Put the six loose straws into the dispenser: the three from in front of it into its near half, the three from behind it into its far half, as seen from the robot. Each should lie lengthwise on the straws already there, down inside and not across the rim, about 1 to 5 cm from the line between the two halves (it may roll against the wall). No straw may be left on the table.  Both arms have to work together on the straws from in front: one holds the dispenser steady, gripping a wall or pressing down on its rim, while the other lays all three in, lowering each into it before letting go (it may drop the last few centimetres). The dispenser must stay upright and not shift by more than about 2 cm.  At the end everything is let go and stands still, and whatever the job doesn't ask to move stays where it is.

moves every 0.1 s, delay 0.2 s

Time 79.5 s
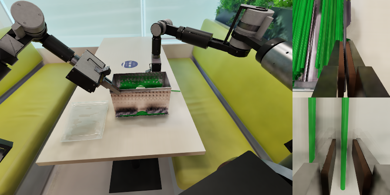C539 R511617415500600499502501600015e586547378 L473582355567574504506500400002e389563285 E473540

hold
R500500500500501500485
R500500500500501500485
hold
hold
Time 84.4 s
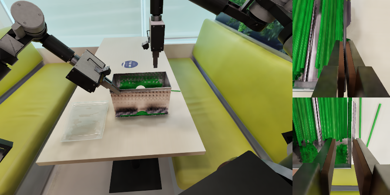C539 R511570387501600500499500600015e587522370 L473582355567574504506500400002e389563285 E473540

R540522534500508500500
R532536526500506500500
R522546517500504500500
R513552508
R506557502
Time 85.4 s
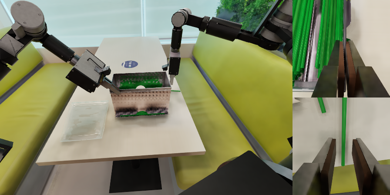C539 R532607405501600500514500599015e610540377 L473582355567574504506500400002e389563285 E473540

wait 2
R500510501
R500521501
R500522500
R500519500
R501513500
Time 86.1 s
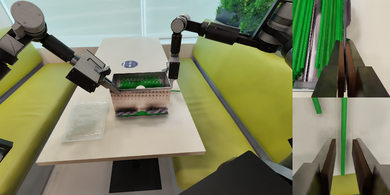C539 R532613405500600500514500599015e611543377 L473582355567574504506500400002e389563285 E473540

R501508500
R500505500
R500503500
hold
hold
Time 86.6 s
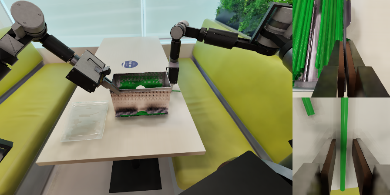C539 R532618405500600500514500599015e611545378 L473582355567574504506500400002e389563285 E473540

R500500500500500501485
R500500499500500501485
hold
hold
hold
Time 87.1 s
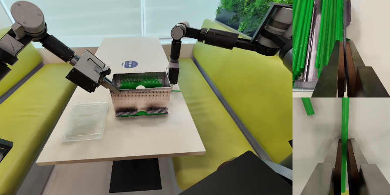C539 R532618405500600500514500599004e611545378 L473582355567574504506500400002e389563285 E473540

R500488500
R500476500
R499473501
R499474501
R499485500
R500496500
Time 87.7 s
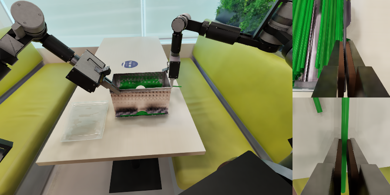C539 R533608405500600500514500599004e611542377 L473582355567574504506500400002e389563285 E473540

hold
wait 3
R500483500
R499466500
R484458499500497500497
R471456498500495500497
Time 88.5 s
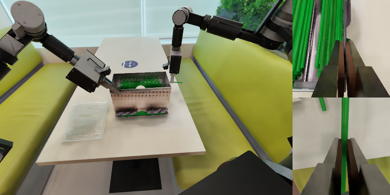C539 R533602405500600500514500599004e609538376 L473582355567574504506500400002e389563285 E473540

R462460497500493500497
R455463497500492500497
R455465490500493500497
R457466484501493500497
R467473472501494500497
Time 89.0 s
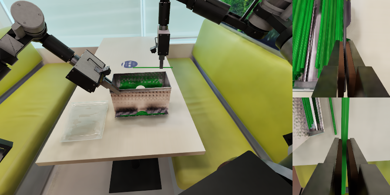C539 R515580404500600499503501600004e590528373 L473582355567574504506500400002e388563285 E473540

R476480461500495500497
R489490457
R498498456
R501515471
R501530486
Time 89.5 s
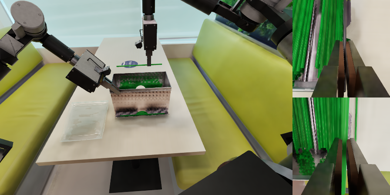C539 R502570383500600500495500600004e579523369 L473582355567574504506500400002e389563285 E473540

R502536494
R501536499
R501535500
R501533500
R501527500
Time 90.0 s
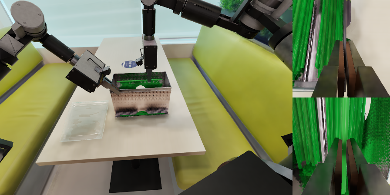C539 R502586379500600500494500600004e583528372 L473582355567574504506500400002e389563285 E473540

R501520500
R500511500500500500514
R500504500500500500511
hold
hold
